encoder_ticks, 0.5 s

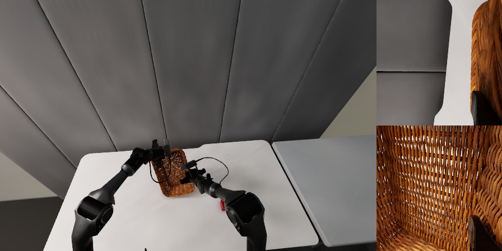R joints 26 110 -57 20 -8 -19, 442 -85 138, 72 32 -62, 41 -91 0, 15. L joints -26 116 -104 -1 35 63, 512 42 231, 58 -35 -74, -81 -15 -57, 15. Camera -62 -65 1009, 70 -4 -71, -6 -100 -1
2339,3299,1399,2275,1954,1828,15,1749,3365,867,2033,2448,2765,15

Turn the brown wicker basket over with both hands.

2301,3434,1432,2214,1520,1924,8,1690,3358,972,2132,2079,2883,0
